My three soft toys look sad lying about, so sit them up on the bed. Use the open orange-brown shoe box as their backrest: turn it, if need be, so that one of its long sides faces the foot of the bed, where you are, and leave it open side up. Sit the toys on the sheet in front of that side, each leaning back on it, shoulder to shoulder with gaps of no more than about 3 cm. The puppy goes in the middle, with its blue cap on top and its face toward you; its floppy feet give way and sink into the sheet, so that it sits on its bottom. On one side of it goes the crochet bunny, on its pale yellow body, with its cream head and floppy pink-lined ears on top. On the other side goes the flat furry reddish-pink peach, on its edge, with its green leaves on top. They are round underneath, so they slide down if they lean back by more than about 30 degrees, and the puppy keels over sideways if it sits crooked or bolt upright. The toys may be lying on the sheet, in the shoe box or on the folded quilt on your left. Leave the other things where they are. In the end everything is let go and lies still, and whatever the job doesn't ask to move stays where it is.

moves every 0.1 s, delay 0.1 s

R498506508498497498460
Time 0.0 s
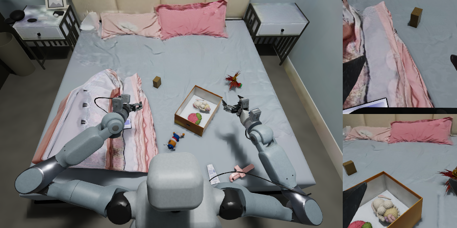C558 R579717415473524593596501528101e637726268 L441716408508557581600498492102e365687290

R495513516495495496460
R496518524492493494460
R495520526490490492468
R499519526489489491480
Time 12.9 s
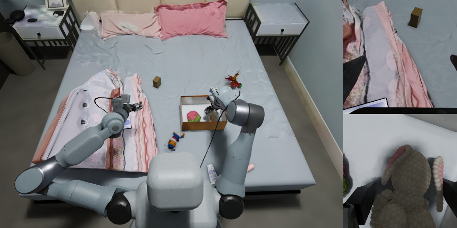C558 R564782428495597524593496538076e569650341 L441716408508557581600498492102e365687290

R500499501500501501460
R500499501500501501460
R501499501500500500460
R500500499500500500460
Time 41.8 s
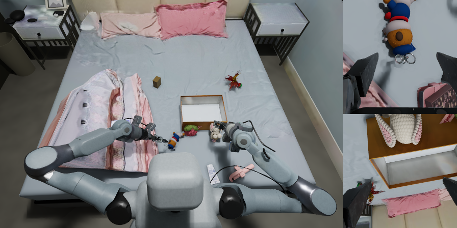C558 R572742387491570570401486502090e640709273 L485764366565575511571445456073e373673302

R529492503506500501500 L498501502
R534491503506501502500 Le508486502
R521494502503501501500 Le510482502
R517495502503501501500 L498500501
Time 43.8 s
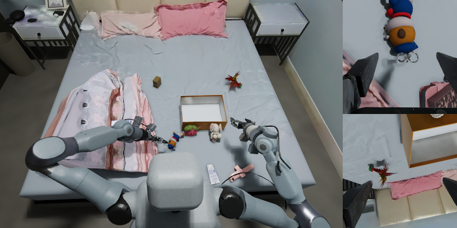C558 R594737389489559580402482499090e636720252 L484766366564576510571446456073e383657305

hold
hold
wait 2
L505508503
L510516506
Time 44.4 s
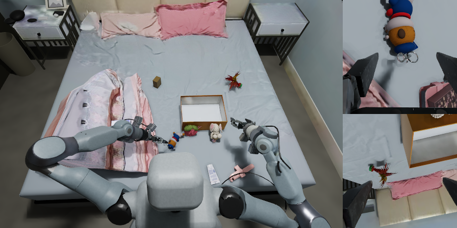C558 R594737389489559580402482499090e636720252 L485766367565576511571446456073e384657306

L516525505
L520529505
L515521502
L511515501
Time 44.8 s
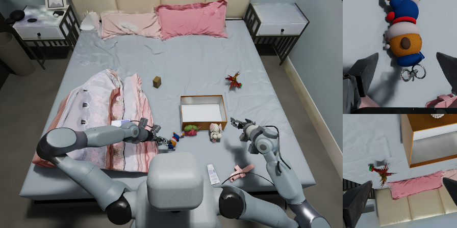C558 R594737389489559580402482499090e636720252 L491775369564576511571446456073e389659316

L512514504
L512514501
L510512501
L505507501
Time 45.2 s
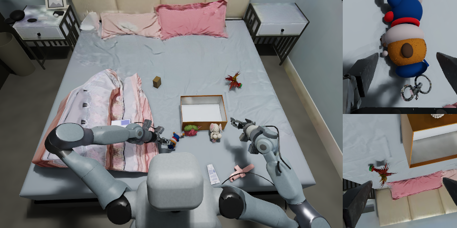C558 R594737389489559580402482499090e636720252 L495780370564576510571446456073e393662322

L501503501
L500500501500500500460
L500500500500500500460
L500500500500500500460
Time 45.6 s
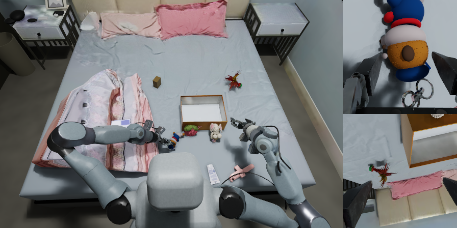C558 R594737389489559580402482499090e636720252 L496781370564576510571445456047e394662324

L500500500500500500460
L500500500500500500460
L500500500500500500460
L500500500500500500460
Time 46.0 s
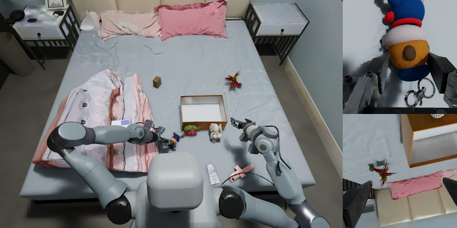C558 R594737389489559580402482499090e636720252 L496781370564576510571446456046e394662324

L500498500
L500496500
L500491500
L501487500
L501481500
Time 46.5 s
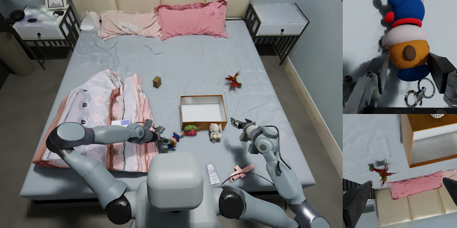C558 R594737389489559580402482499090e636720252 L496779370564576510571445456046e393661322

L501476500
L501483501
L501493500
hold
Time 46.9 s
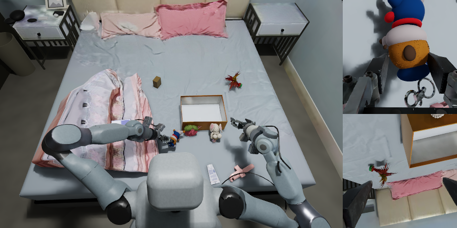C558 R594737389489559580402482499090e636720252 L496773370564576511571446456046e393658319

hold
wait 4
L501500500503503501490
L502500499506505502490
L505499498510509503490
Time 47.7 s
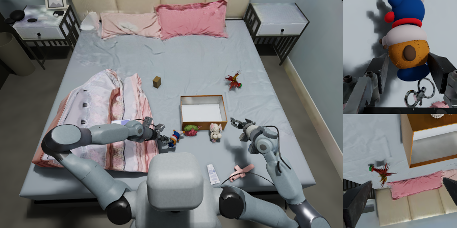C558 R594737389489559580402482499090e636720252 L496773370564576511571447453046e393658319

L506498497512512505490
L507498498513512505490
L506498499514512505490
L505499497513512505490
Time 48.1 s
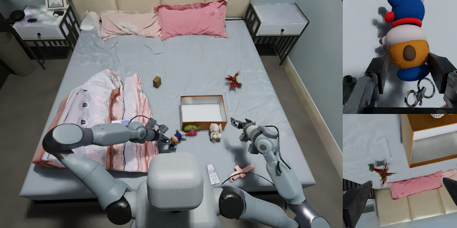C558 R594737389489559580402482499090e636720252 L498772369560579515564465432046e395655319

L506499497513513504490
L505500498514513504490
L504501498514512505490
L504501497513512505490
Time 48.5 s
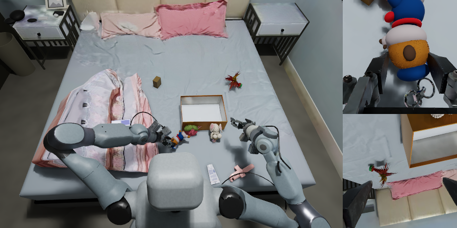C558 R594737389489559580402482499090e636720252 L500772369558579520554481418046e397653319

L504501497513512505490e505498502
L503502498513512505490e504498502
L505502497513513504490
L504503497513512505490
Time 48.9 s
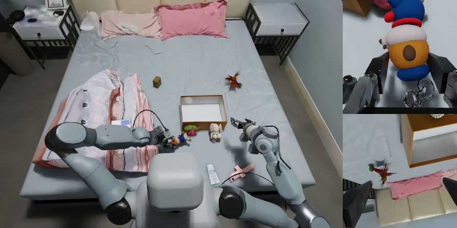C558 R594737389489559580402482499090e636720252 L501773368556579526539502408046e400651320

L503503497513512505490
L504502497513513505490
L502503498513512505490
L502503498513512505490
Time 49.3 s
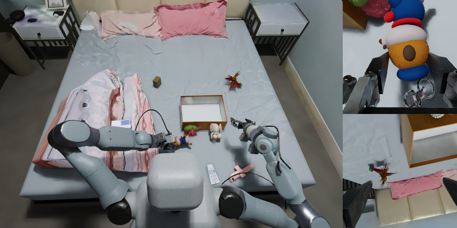C558 R594737389489559580402482499090e636720252 L502774368555578531521523405046e404649321

L502504497512512505490
L502504498512512505490
L502504498513512505490
L502505497513512505490
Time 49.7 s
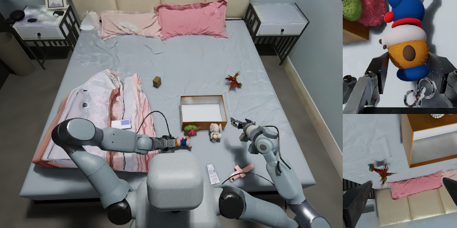C558 R594737389489559580402482499090e636720252 L503775368555575537503542409046e408648323

L502506496512512505490
L501506496512512505490
L501506497512512505490e509503508
L500508497511511505490e508505510
